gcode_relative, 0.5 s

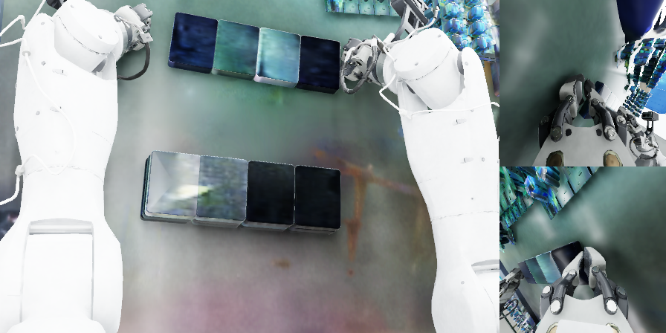R 599 -184 23, 54 13 -83, -46 -79 -41, 0. L 647 164 15, 58 -38 -72, 43 -60 67, 0. Camera 151 201 860, 28 -22 -93, -6 -97 21

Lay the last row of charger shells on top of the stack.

T1 G91 G1 X2.6 Y18.6 Z-3.1 A15.8 B-3.2 C3.4 S0.0
T2 G91 G1 X-0.2 Y-5.4 Z-0.1
